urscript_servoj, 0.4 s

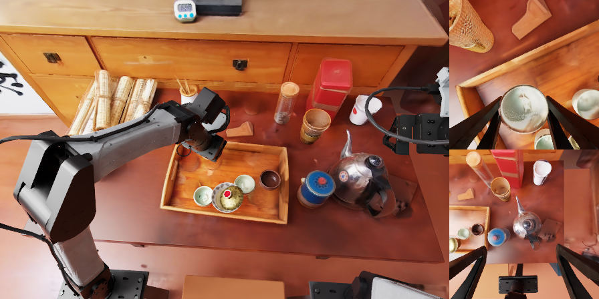R joints -12 76 98 -85 -6 -10, 268 -349 312, 47 0 -88, -1 -100 -1, 98. L joints -34 110 83 -43 -2 -6, 368 69 90, 31 -17 -93, -46 -89 0, 61. Camera -17 -1 709, 53 4 -85, 5 -100 -1
servoj([-0.2110, 1.3250, 1.7057, -1.4772, -0.1015, -0.1767]) # right
rq_move(0) # right
servoj([-0.5960, 1.9115, 1.4526, -0.7495, -0.0405, -0.1056]) # left
rq_move(97) # left

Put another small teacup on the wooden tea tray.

servoj([-0.6171, 1.9828, 1.4983, -0.7013, -0.0429, -0.0915]) # left
rq_move(105) # left
